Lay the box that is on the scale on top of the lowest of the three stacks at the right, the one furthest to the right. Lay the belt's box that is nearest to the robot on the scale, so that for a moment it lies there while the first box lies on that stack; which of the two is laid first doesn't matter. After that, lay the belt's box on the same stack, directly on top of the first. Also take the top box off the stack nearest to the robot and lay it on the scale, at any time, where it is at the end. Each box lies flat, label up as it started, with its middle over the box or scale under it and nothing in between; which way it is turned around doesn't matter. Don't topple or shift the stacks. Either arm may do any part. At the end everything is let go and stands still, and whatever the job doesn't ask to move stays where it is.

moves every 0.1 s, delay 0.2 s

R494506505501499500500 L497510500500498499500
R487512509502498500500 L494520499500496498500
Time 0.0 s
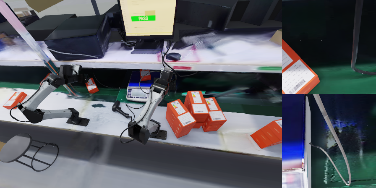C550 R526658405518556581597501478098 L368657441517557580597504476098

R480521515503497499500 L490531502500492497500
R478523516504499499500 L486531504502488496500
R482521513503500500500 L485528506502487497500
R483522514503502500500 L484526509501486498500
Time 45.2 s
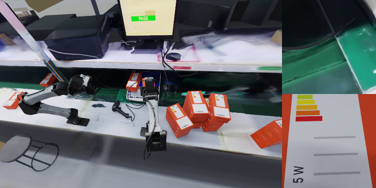C550 R498680410499561579600501501087 L393666417543557571586499449098

R504502539508508499490
R504507534505508499490
R504504528504507499490
R503499525505507499490
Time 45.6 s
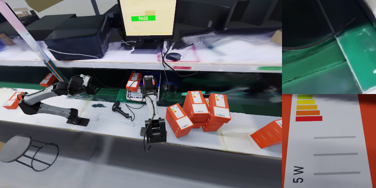C550 R498685421502559580600501497087 L393666417543557571586499449098

R504495521506506499490
R504490515506506499490
R505489513506505499490
R505488514506505499490
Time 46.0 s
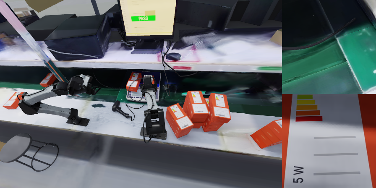C550 R498689426504560580600501495087 L393666417543557571586499449098

R505488516506505499490
R505487515506505499490
R506486516506505499490
R506488516505505500490
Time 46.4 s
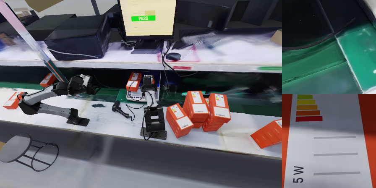C550 R498690428504560580600500494087 L393666417543557571586499449098

R505488515505505500490
R504488513504504500490
R504488510504504500490
R504488509504504500490
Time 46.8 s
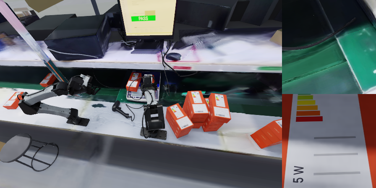C550 R498690430505559580600500494087 L393666417543557571586499449098

R504488509504504500490
R504488509504504500490
R503488508504504500490
R503489505504503500490
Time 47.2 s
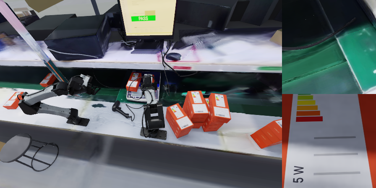C550 R498690431506559580600500493087 L393666417543557571586499449098

R502489504504502500490
R501489503503501500490
R501490503503501500490
R500491503503500500490
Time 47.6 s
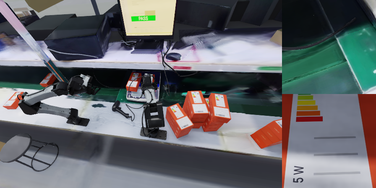C550 R499690432508559580600500490087 L393666417543557571586499449098

R500493501
R500495500
R499496500
R499496500
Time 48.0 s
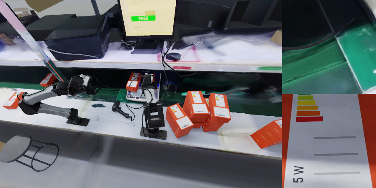C550 R499688433508558581599500490087 L393666417543557571586499449098

R499497500
R500498500
R500498499
R499498499
R499498500
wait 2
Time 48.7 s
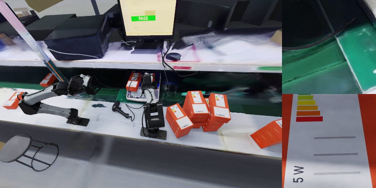C550 R499688433508557582599501490087 L393666417543557571586499449098

hold
R499503503498500500490
R500506506497500500490
R500509508495500500490
R500517508492500500490
R501518506492500500490
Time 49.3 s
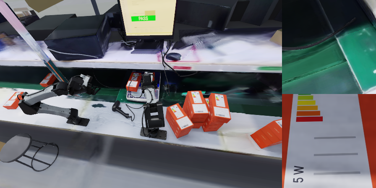C550 R499686435508556582599501490087 L393666417543557571586499449098

R501517505493500500490
R501513503495500501490
R501512501496500500490
R502511500496500500514
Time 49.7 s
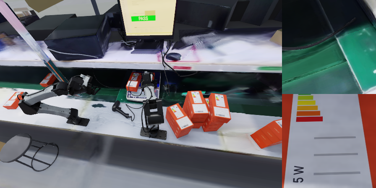C550 R499688437508560580599500490087 L393666417543557571586499449098

R502511500496500500512
R502510500496500500510
R502515498495500500500
R500515488494499500500
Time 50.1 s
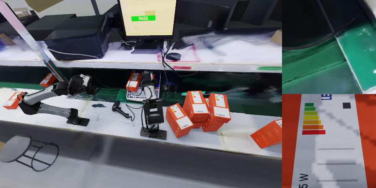C550 R499686438508558581599500490098 L393666417543557571586499449098

R497510480495499500500
R496502473497499500500
R496495470
R496497469499500500500
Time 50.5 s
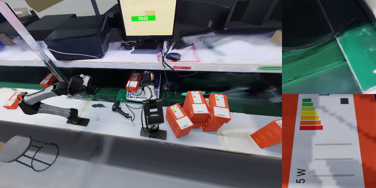C550 R500685435508559580599500490098 L393666417543557571586499449098

R495499470
R489502473498502500500
R485503476499504500500
R477506480500508500500
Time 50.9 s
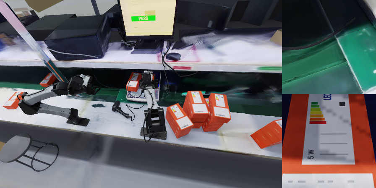C550 R497678427506557582600501492098 L393666417543557571586499449098

R474509482500512499500
R472512485500516499500
R473511488501519499500
R485508493502518499500
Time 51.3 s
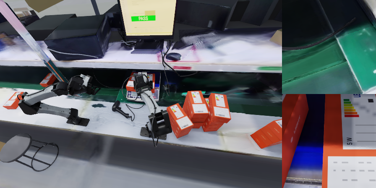C550 R484677423507555584600501491098 L393666417543557571586499449098

R484500496506518500500
R479497496508518499500
R472500495508516499500
R475502495509516498500
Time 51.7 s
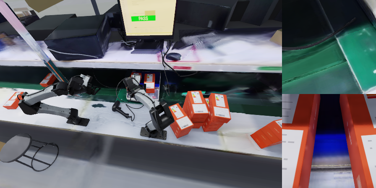C550 R473679421516554583598500481098 L393666417543557571586499449098

R480501495510516498500
R484500496511514499500
R488500497510512499500
R492499497509510499500
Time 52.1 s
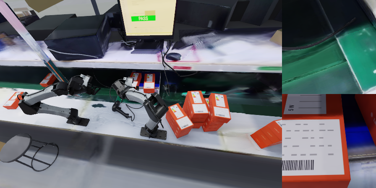C550 R462681420526549583596499471098 L393666417543557571586499449098

R493499497508509498500
R495500496507507498500
R495500496506506498500
R496500496505505498500
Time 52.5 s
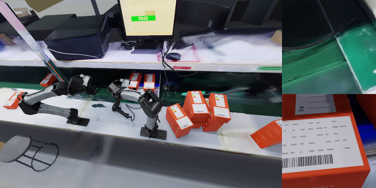C550 R458682420531544584594500465098 L393666417543557571586499449098

R495500497505505498500
R495501496505505497500
R497501496505504497500
R499500497505503498500
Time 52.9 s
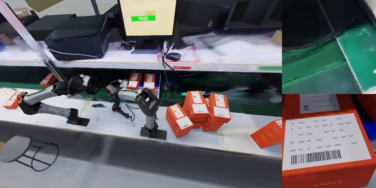C550 R456682420534542584593500462098 L393666417543557571586499449098

R502499498504502498500
R502499498503502497500
R501500497503502497500
R502500497502502497500
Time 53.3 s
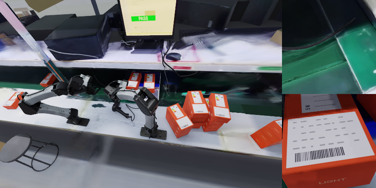C550 R455682420535541584592502461098 L393666417543557571586499449098

R502500498502501497500
hold
hold
hold
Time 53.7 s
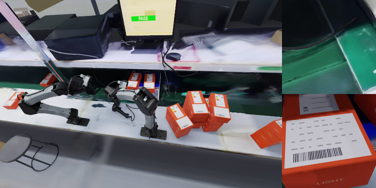C550 R456682420537538585591501460098 L393666417543557571586499449098

R500502499
R500503499
R500503499
R500503500
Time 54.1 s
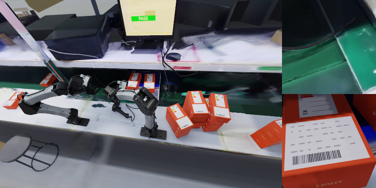C550 R455682419537537585591501460098 L393666417543557571586499449098

R501503500
R501503499
R501503499
R501503499
R501503499
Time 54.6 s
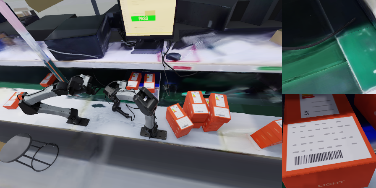C550 R455682419537537585591501460098 L393666417543557571586499449098

R501503499
R501502499
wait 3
R502506504
R504510508
R504513511499499499500
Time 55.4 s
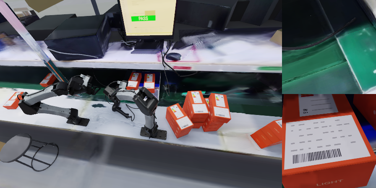C550 R455683420537537585592501460098 L393666417543557571586499449098

R506515512498498498500
R506515512497498498500
R506514510497498497500
R505513511497498498500
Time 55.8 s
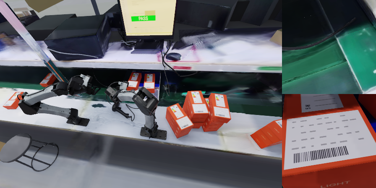C550 R456687422536537586592502461098 L393666417543557571586499449098

R505513511497499498500
R508510508497499498500
R509506504498498499500
R510502504
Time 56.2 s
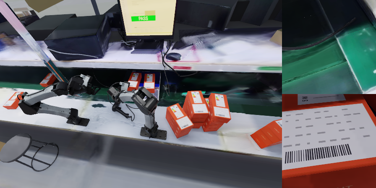C550 R457691425535537586592500462098 L393666417543557571586499449098

R510498505
R509493507
R507492508
R508493509
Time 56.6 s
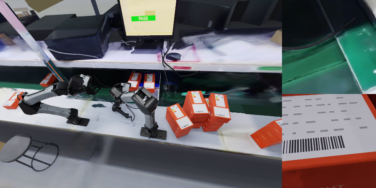C550 R460694426535539586593498463098 L393666417543557571586499449098

R508493510
R507493508
R506493505
R505493504
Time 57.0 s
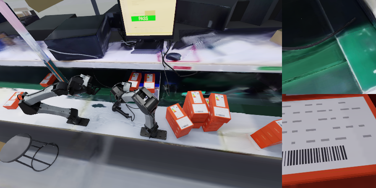C550 R460694428534539586593498464098 L393666417543557571586499449098

R505493503
R505493503
R505493503
R505493503
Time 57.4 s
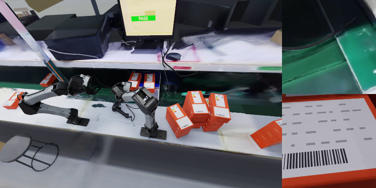C550 R460694428534539586593498464098 L393666417543557571586499449098

R503494502
R501496501
R500498500
hold
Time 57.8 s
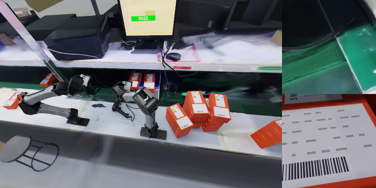C550 R462693428534539586593499464098 L393666417543557571586499449098

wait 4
R502500504501496500500
R504500508501491500500
R505503511498488497500
R503506513496487495500
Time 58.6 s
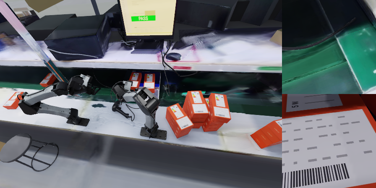C550 R462691430531536588594505465098 L393666417543557571586499449098

R499507510495490495500
R498509509495492495500
R497508509496493497500
R497509510497494498500
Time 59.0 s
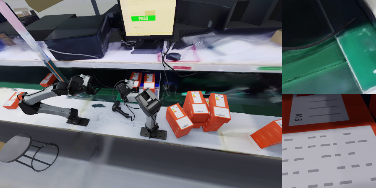C550 R464691434525536590596502473098 L393666417543557571586499449098

R496511508497495497500
R496513507496496497500
R496515508495496497500
R496514509496497498500
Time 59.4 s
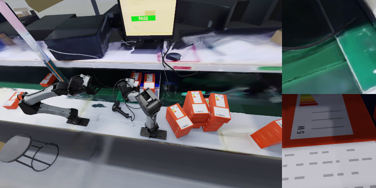C550 R465690436523535591597503475098 L393666417543557571586499449098

R495512510497497498500
R495510508497497498500
R495508506497497499500
R494507504498498499500
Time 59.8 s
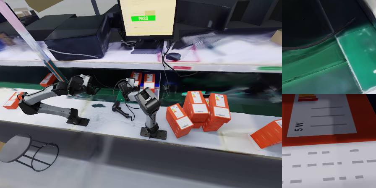C550 R465693438522536590597501476098 L393666417543557571586499449098

R494506504498498499500
R494506504498498499500
R494506504
R495504504
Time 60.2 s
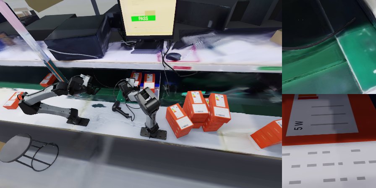C550 R465694438522537590597500476098 L393666417543557571586499449098

R495500503
R496496503
R497495503
R498496502
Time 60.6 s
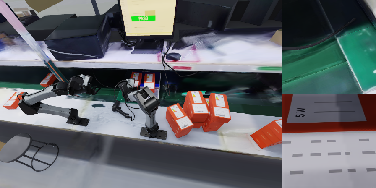C550 R465695438521538590597499477098 L393666417543557571586499449098

R498498501
R498498501
hold
hold
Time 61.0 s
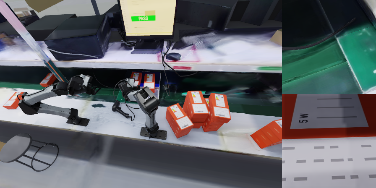C550 R464694439521538590597499477098 L393666417543557571586499449098

hold
hold
R500500500500500500460
R500500500500500500460
